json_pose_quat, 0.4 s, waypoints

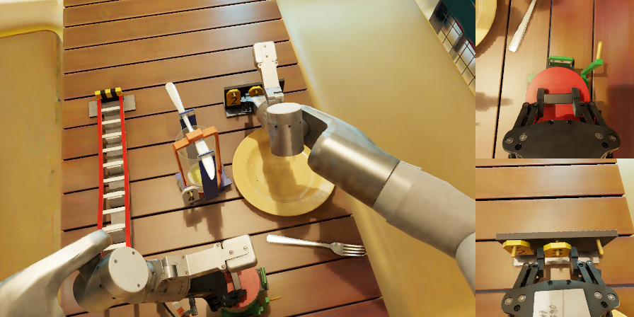R 677 -69 71, 79 1 -61, 2 -100 0, 31. L 278 54 88, 7 -64 -77, -100 -10 -1, 34. Camera 113 78 809, 49 -9 -87, -18 -98 0
{"right": {"position": [0.677, -0.069, 0.071], "rotation": [0.003, -0.898, -0.009, -0.440], "gripper": 0.031}, "left": {"position": [0.278, 0.054, 0.088], "rotation": [0.226, 0.695, -0.633, 0.254], "gripper": 0.034}}

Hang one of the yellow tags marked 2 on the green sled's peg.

{"right": {"position": [0.538, -0.065, 0.086], "rotation": [0.096, -0.876, -0.195, -0.430], "gripper": 0.025}, "left": {"gripper": 0.000}}
